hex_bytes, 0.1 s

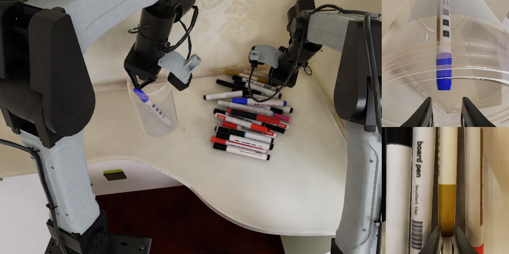R 203 582 537, -21 94 26, 36 -17 92, 12. L -135 435 421, -37 93 4, -23 -5 -97, 26. Camera 600, -5 83 55, 100 6 0

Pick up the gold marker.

80380480180E7FB802FFF800800800800800800ADE
